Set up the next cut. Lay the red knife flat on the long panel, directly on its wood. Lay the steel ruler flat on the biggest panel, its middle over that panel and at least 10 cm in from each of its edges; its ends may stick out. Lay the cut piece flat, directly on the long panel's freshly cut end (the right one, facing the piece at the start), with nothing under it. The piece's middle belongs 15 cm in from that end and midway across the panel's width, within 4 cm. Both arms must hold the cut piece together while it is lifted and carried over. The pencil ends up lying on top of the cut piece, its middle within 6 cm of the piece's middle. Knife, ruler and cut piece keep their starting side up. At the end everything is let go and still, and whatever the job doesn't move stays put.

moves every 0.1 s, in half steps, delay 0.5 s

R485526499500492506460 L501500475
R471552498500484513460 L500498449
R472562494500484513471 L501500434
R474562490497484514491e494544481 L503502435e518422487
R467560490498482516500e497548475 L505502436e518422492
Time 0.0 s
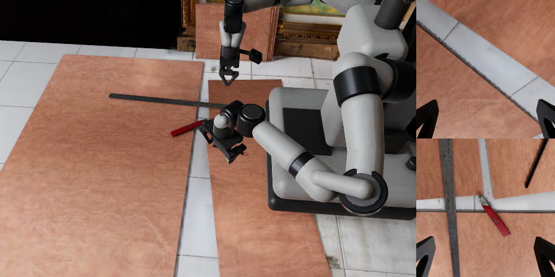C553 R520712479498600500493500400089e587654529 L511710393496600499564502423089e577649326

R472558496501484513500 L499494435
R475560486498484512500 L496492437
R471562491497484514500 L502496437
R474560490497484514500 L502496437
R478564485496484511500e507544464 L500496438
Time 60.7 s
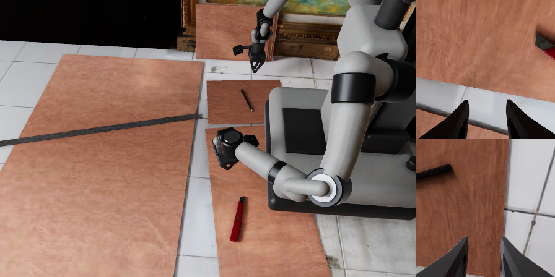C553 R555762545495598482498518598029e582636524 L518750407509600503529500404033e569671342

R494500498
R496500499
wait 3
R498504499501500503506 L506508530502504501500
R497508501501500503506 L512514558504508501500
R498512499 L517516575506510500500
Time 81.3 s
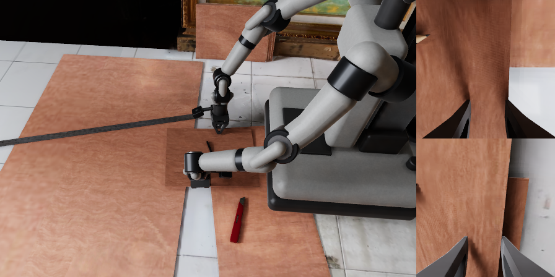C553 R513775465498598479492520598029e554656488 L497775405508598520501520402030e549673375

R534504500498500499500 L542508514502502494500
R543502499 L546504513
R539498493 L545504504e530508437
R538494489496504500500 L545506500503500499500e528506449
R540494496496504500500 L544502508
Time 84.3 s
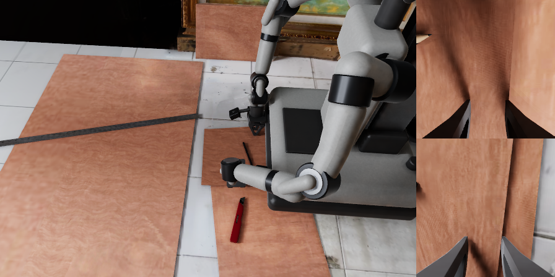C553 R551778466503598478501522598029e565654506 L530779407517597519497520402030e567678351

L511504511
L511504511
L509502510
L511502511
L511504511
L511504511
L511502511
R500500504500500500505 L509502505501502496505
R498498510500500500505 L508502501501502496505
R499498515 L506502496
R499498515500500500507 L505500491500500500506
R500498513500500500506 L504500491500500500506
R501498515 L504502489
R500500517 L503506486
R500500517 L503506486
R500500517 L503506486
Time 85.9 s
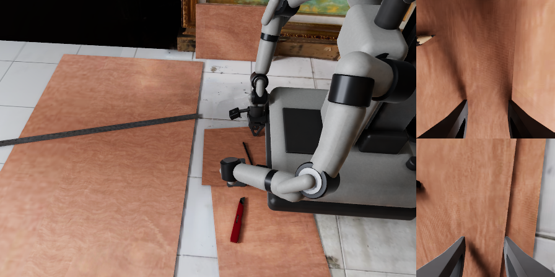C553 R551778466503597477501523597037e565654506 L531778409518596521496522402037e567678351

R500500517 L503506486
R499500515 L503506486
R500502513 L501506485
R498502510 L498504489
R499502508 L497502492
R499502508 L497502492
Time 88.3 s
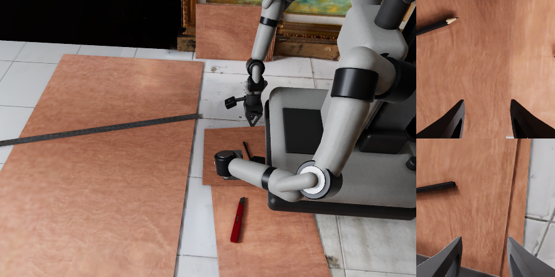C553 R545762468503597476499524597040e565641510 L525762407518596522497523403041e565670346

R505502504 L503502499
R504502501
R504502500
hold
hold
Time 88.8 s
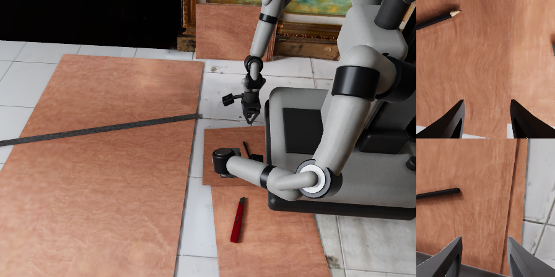C553 R543760468502597476500524597040e565639510 L524761407518596522496523403041e564668345

hold
hold
hold
hold
hold
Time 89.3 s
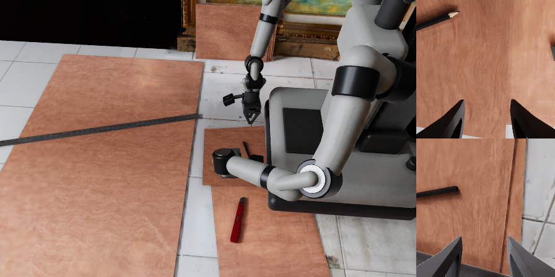C553 R544761468502597476500524597040e565639510 L525761407518596522496522403041e564668345

hold
hold
hold
hold
hold
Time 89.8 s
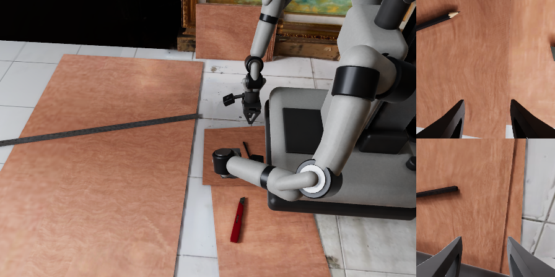C553 R544761468502597476500524597040e565639510 L525761407518596522496523403041e564668345

hold
hold
hold
hold
hold
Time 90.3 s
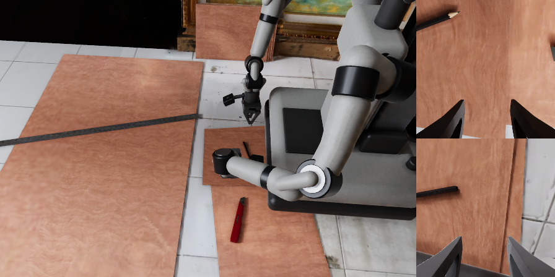C553 R544761468502597476500524597040e565639510 L525761407518596521496522403041e564668345

done
